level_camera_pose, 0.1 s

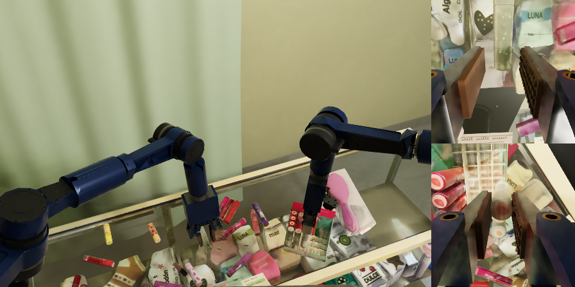R 220 814 628, -1 100 -2, -33 -2 -94, 16. L -40 894 649, 6 100 2, 94 -6 34, 27. Camera 936, -1 65 76, 100 2 0
R555704407499600498467498406016 L490723412506600502594494534027

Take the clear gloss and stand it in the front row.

R555704407499600498467498406009 L490724412506600502594493533028
